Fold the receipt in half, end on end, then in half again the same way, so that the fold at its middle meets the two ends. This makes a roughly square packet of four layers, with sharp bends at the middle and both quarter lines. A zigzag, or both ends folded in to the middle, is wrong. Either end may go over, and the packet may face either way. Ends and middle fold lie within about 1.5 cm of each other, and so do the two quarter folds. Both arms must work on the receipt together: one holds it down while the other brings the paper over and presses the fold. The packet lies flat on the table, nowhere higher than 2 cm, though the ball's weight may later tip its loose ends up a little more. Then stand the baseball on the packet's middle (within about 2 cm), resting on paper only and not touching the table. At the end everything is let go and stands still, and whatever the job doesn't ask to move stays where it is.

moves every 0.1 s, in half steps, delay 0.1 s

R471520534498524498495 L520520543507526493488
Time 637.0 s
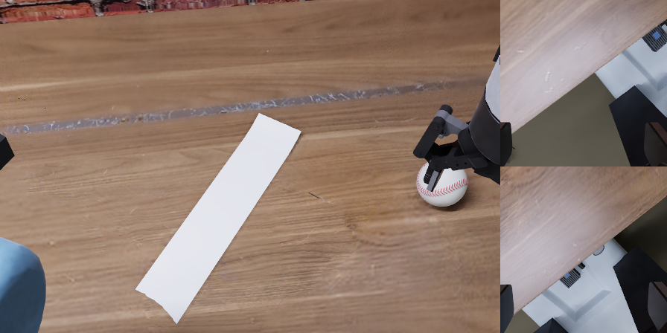C555 R557644337499600501584502446085 L432644318499600501585501447085

R444542569497550495495 L538538588516550488488
R422558596495568495490 L552554619519568482477
R421558598495568495495 L550556616517568480488
R419558601494568497490 L548560614513570478477
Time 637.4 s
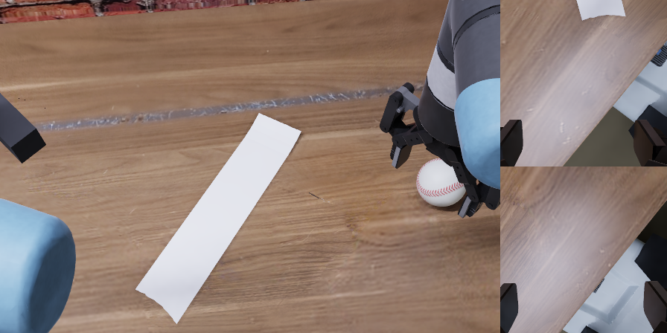C555 R545652351501600499560498420074 L440651336511599510561501421061

R418560603492568497495 L548562616512570475487
R420560606492568497491 L546560616508568475477
R422560608492568499495 L546560616506568475487
R423560612492568499490 L544560615504568474478
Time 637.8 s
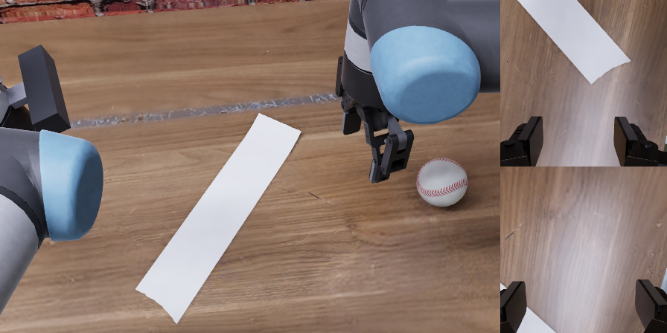C555 R531663371502600494521494402065 L449661358531595507521500402037

R423562614492568501494 L544562617502568474487
R423562616492568501490 L543564619498568473477
R425562614494568501495 L543564619494568473487
R429562617492568501491 L541566619492568473477
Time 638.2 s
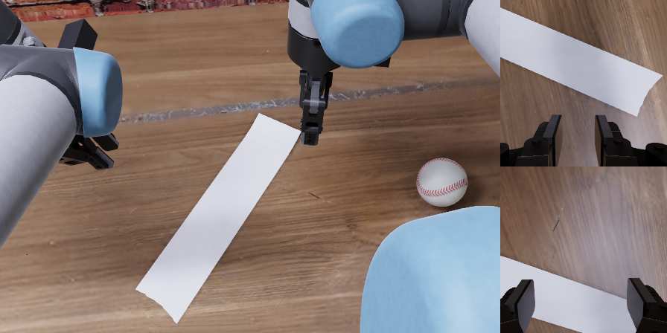C555 R517673392497599490478490403055 L457672380546588490478500403012

R430564619492568503495 L541566619490568474488
R455544576493542503495 L526544574492542485490
R480522529498518502500 L510520530495518493500
R499504494 L499504496
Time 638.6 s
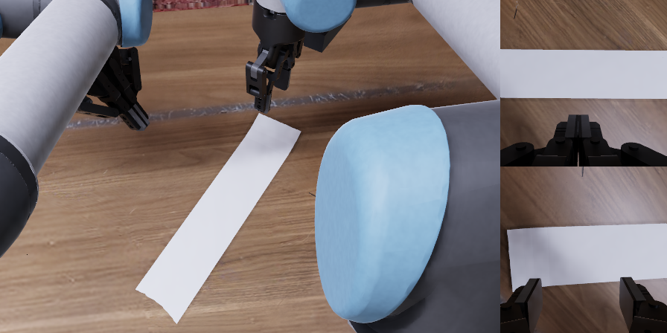C555 R508681408493599488451486414050 L463680395550582472450500413001

R499502496
R499502496
R499502496
R499502496
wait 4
R516532527485498508500 L527544492494500489499
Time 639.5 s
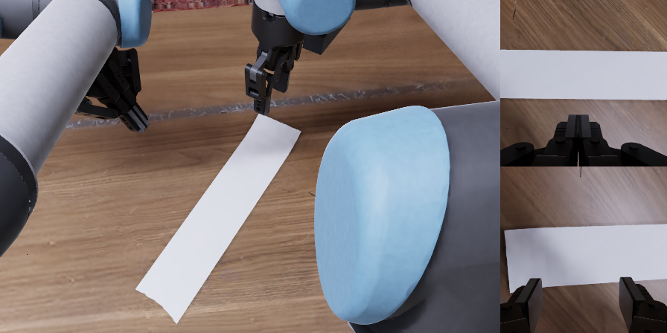C555 R508681407493599488451486414049 L462680394550582471450500413001

R533566553467498517500 L557588486487502478499
R543586569460498523500 L571612482482502471499
R540582562462500523500 L565602483484502471499
R531572549469500518495 L552586487487502476499
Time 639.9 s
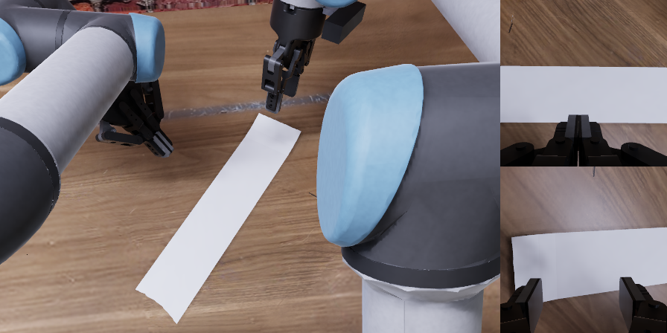C555 R514694416482593467455463419049 L472697392561570464450499414001

R524566542471500516495 L544576488489502480499
R516556527478500511500 L533562493492502485499
R513552520482500512500 L527554494492500487499
R510544512487502508500 L521542497495500489499
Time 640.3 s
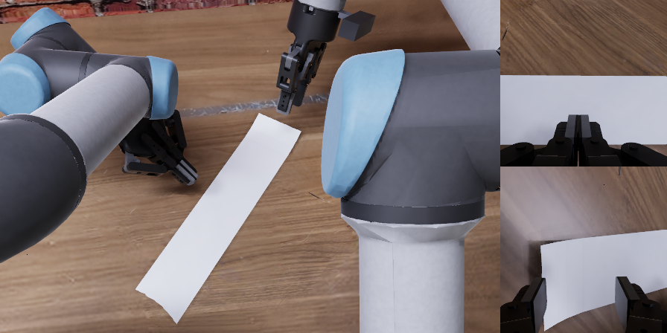C555 R517704422475585454459447426044 L479709390569561460449500414001

R510540512489502506500 L517534496495500491499
R507524507493500503500 L510518499
R505514507 L506508499
R504504503
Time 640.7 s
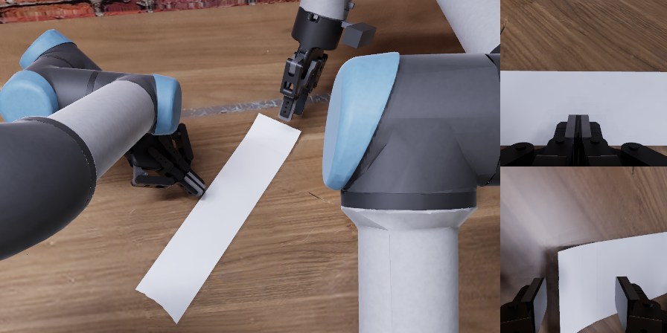C555 R517708423472582450460442429044 L481714390571557458450500414001

R504506503
R504504503
R503504505
R504502503
hold
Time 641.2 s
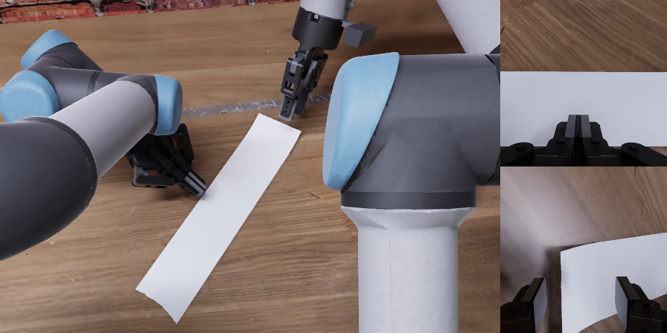C555 R518709423472582449460442429044 L481714389571557458449500414001

hold
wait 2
R500510498500502500500 L506502489
R498520498 L510506475
R497524495500504500500 L511510477
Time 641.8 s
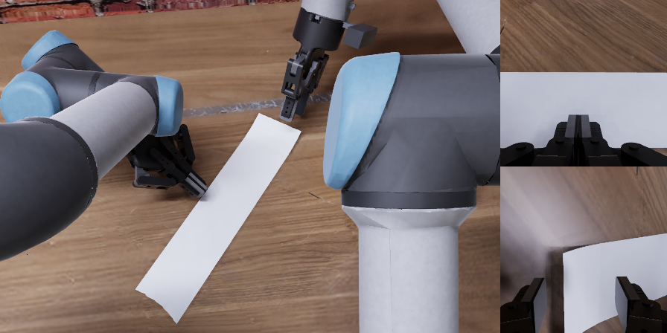C555 R518710423472582450460442429044 L482714388571557458449500414001

R495520493 L508510487
R494514489 L504508499
R494508489 L500510498
R490502484 L500510498
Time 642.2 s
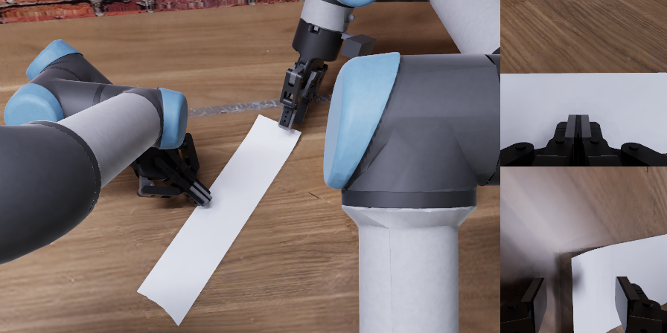C555 R517714422471582450459442430044 L483716386571557458449500414001

R486498482 L500510498
R480494473 L498508498
R476494468 L498506498
R476498468502500500489 L499506496
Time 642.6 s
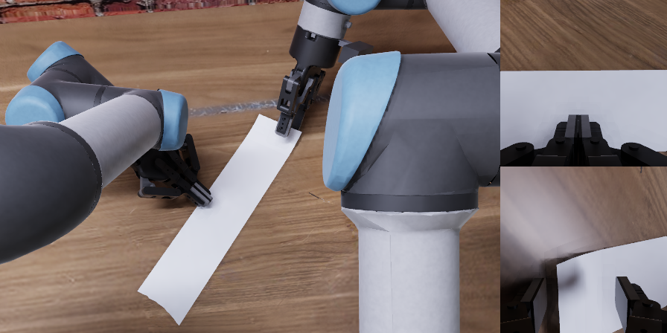C555 R515714418471582450459442430044 L483716387571557459449501414001

R480500473502500500489 L499506496
R486502484500500500474 L499506496
R491504493500500500484 L499506496
R494502499500500500467 L499506496
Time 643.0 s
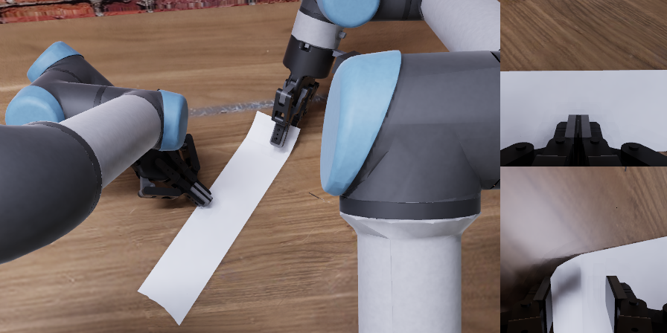C555 R513715415471582450459442429019 L483716387571557459449501414001

R494502497500500500481 L499506496
R494498497500500500483 L499506496
R494500497500500500494 L499506496
R494484497500500500494 L499506496
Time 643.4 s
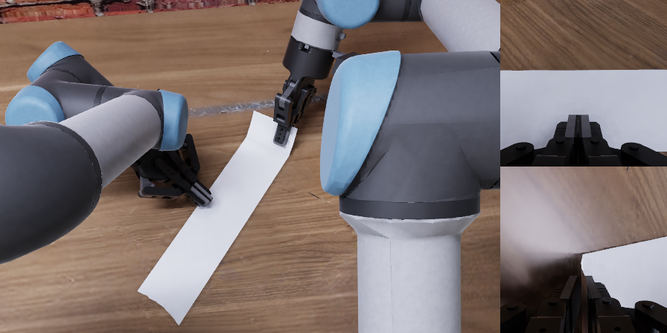C555 R513715415471582451459442429005 L483716387571557459449501414001

R494466497500500500494 L499506496
R493442495 L499506496
R491428491 L499506496
R484416482 L499506496
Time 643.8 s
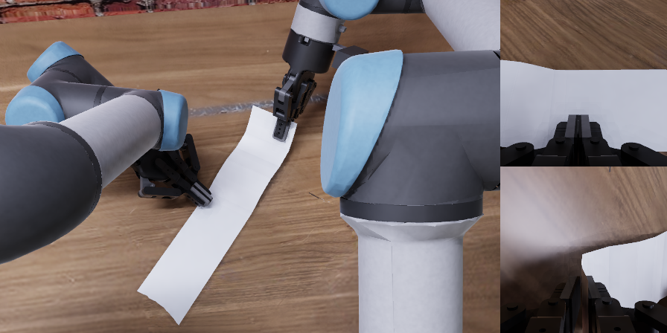C555 R513708413471581450459442430005 L483716387571557459449501414001

R482414473 L499506496
R475416462 L499506496
R470422455 L497506495
R464430444507500495494 L497506495
